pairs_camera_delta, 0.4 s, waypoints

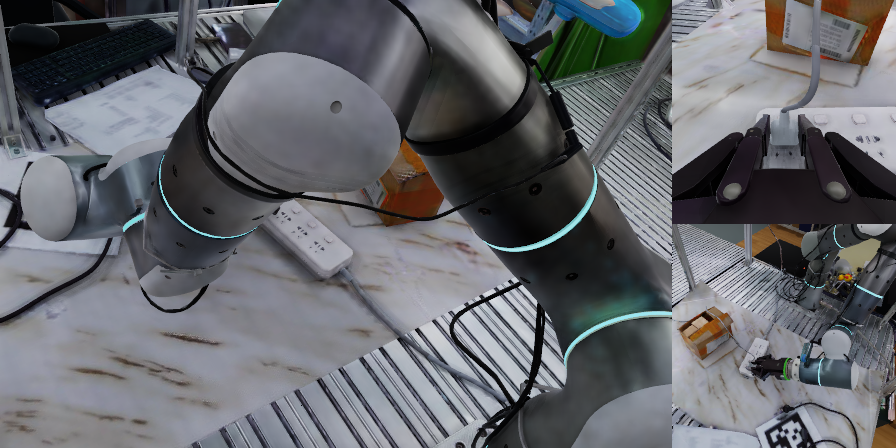R -113 -52 1083, 49 -5 87, 70 62 -36, 25. Camera 794, 23 -68 -70

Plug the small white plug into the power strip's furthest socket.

position x=-2 y=+3 z=+3 rotation rx=+0.0 ry=-0.1 rz=+0.1 grip=-25
